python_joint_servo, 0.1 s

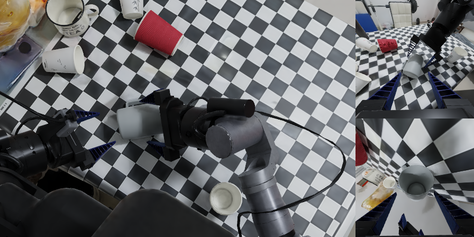R joints -41 -11 41 -85 -64 69 -2, 275 160 70, -11 68 -73, -69 -58 -43, 103. L joints 63 65 -2 -144 71 -3 124, 202 224 146, 73 -45 -51, -48 -87 10, 76. Camera 151 0 1094, 16 10 -98, 51 -86 0
right.servo_j([-0.714, -0.201, 0.710, -1.485, -1.123, 1.209, -0.029])
right.gripper.move(0.103)
left.servo_j([1.097, 1.129, -0.029, -2.507, 1.242, -0.061, 2.165])
left.gripper.move(0.076)

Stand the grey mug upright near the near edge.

right.servo_j([-0.745, -0.166, 0.775, -1.371, -1.136, 1.127, -0.061])
left.gripper.move(0.075)
